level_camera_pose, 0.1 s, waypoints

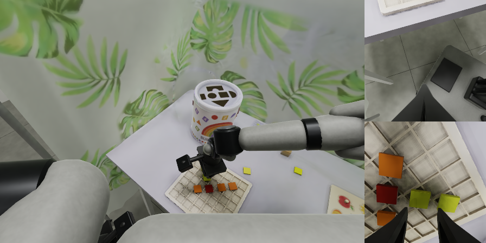R 91 577 312, -2 100 0, -25 -1 97, 34. L -130 594 119, 60 71 37, 53 0 -85, 0. Base. Camera 619, 0 72 69, 100 0 0
R523644328498600500475499597034 L468648280560571537553500415000 B500500500

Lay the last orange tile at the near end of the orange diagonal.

R523643329498600501468499595035 L467649280559571537553500415000
